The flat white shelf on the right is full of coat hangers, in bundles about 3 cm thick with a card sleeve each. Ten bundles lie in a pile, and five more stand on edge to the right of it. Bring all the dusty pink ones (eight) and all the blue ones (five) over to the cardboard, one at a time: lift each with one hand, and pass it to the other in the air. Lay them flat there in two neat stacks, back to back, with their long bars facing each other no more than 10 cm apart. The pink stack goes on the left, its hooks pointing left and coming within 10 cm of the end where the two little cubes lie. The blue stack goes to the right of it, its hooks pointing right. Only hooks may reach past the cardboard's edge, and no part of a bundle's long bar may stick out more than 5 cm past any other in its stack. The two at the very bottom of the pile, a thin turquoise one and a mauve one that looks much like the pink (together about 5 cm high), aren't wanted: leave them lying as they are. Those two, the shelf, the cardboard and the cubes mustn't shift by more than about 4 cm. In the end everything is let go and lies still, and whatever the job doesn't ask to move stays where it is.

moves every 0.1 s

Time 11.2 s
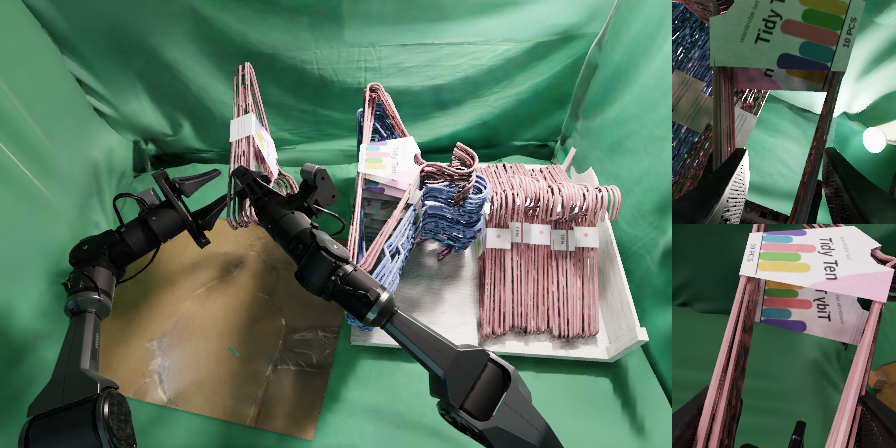C557 R451642359436515575522598499068 L440641359575502566472410534041

R501459488509497505490 L500496499
R501474492506498503490
R500491496
R497505499
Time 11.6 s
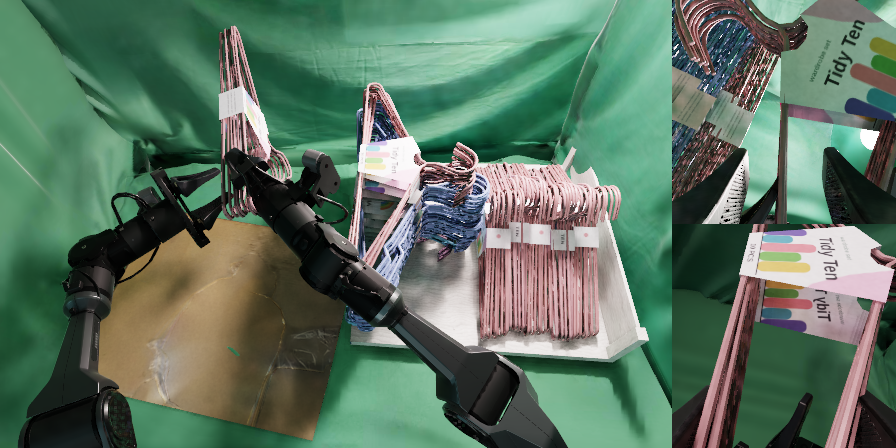C557 R452630357434505575517598508068 L440640359576501565472410534041

R496511501
R497511502497500498490
R498509502
R499508502
